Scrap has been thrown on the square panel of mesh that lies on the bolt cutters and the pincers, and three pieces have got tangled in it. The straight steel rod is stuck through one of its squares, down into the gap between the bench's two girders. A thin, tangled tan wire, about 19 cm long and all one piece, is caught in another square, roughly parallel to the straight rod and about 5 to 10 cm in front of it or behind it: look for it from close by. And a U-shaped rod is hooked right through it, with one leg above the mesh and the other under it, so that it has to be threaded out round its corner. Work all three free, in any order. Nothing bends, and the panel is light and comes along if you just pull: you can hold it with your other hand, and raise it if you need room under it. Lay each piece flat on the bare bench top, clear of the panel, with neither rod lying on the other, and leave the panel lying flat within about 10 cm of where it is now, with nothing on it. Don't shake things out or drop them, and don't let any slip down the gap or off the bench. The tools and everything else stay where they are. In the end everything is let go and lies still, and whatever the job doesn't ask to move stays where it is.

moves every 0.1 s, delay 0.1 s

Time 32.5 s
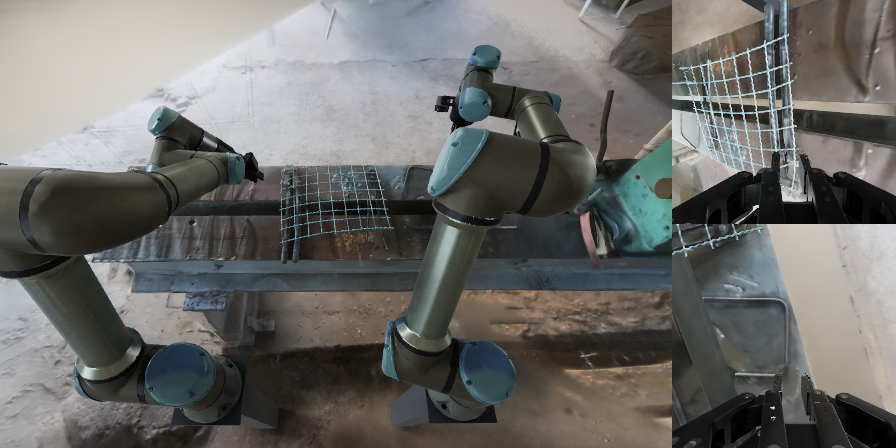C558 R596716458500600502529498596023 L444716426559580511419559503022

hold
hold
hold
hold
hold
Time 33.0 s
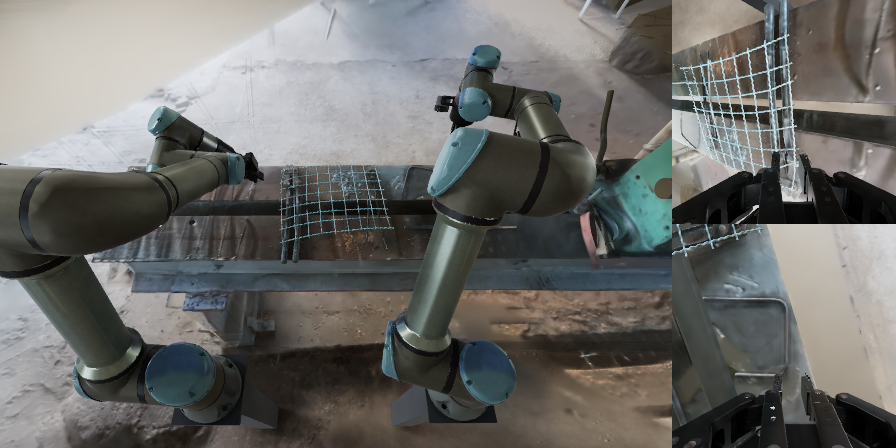C558 R596716458500600502529498596023 L444716426559580511419559503022

done
